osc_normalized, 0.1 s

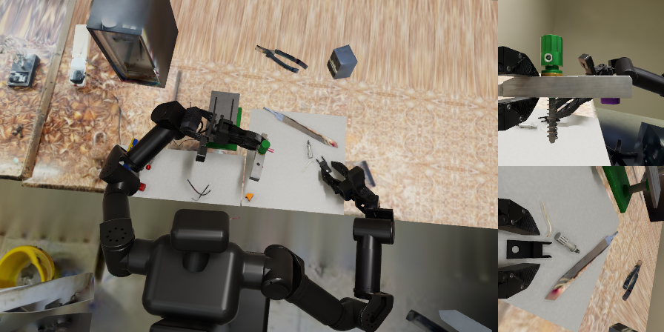R 414 -397 37, 64 52 -57, 63 -78 0, 40. L 421 -134 193, -13 -97 -20, -19 22 -96, 26. Camera -20 -146 1445, 28 3 -96, 13 -99 0

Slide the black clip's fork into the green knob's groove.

[0.007, 0.004, -0.007, 0.000, 0.000, 0.000, 0.23, 0.000, 0.000, 0.000, 0.000, 0.000, 0.000, 1.00]
